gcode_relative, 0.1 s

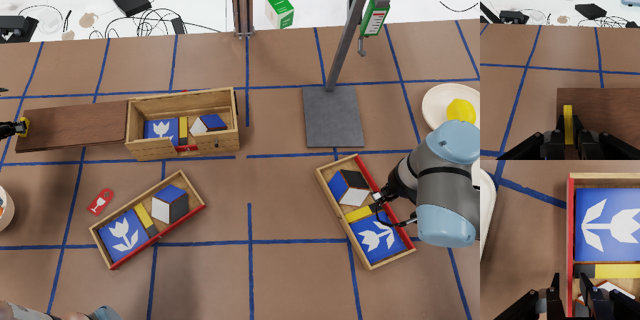R 406 -345 33, -1 0 -100, -34 94 0, 29. L 600 584 135, 64 5 -77, 8 -100 0, 13. Camera 177 -12 798, 42 4 -91, -2 -100 -5

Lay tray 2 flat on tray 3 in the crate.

T1 G91 G1 X0.0 Y0.0 Z-0.4 A0.0 B0.0 C0.0 S28.4
T2 G91 G1 X0.0 Y0.0 Z0.0 A0.0 B0.0 C0.0 S0.0
